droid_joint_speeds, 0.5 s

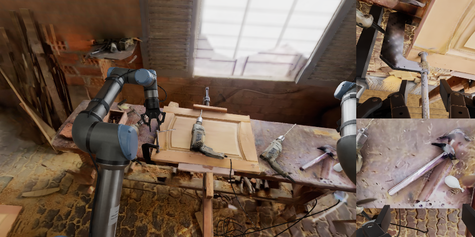R joints -121 -119 -62 -87 91 -26, 536 -863 291, 5 -1 -100, -10 -99 0, 88. L joints -97 -139 -41 -133 78 -18, 581 117 205, -68 -13 -72, 23 -97 -4, 43. Camera -111 2 995, 70 -1 -71, 2 -100 3

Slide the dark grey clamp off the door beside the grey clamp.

[0.00, 0.00, 0.00, 0.00, 0.00, 0.00, 0.00, -0.02, 0.00, -0.04, -0.05, -0.02, 0.06, 0.50]
